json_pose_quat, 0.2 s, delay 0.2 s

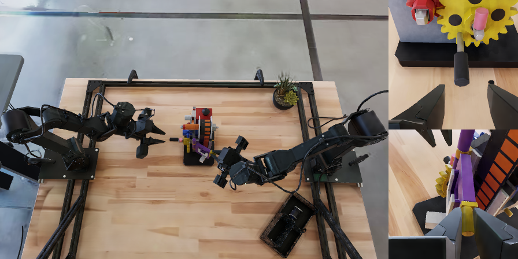R 2 -51 143, 52 70 -49, 85 -50 19, 8. L 94 144 73, -1 -87 -50, -100 1 0, 29. Camera -300 14 1030, 41 1 -91, 1 -100 0
{"right": {"position": [0.002, -0.051, 0.143], "rotation": [0.174, -0.725, -0.470, -0.472], "gripper": 0.008}, "left": {"position": [0.094, 0.144, 0.073], "rotation": [0.355, 0.611, -0.614, 0.351], "gripper": 0.029}}

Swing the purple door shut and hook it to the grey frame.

{"right": {"position": [0.027, -0.060, 0.143], "rotation": [0.248, -0.634, -0.583, -0.444], "gripper": 0.000}, "left": {"position": [0.094, 0.144, 0.072], "rotation": [0.355, 0.611, -0.614, 0.352], "gripper": 0.030}}
